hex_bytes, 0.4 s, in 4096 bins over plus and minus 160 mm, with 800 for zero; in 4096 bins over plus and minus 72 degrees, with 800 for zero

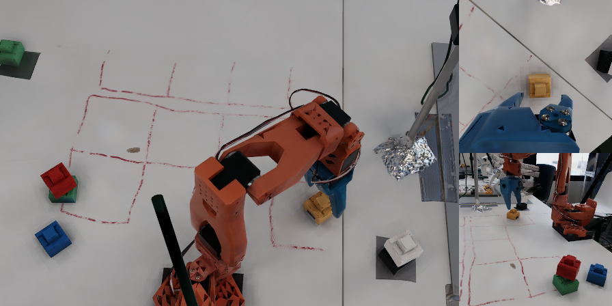R 115 717 331, 2 100 -3, 57 -4 -82, 45. Camera 763, 0 88 47, 100 0 0

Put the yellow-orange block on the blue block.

8087F88BC8058357F1998
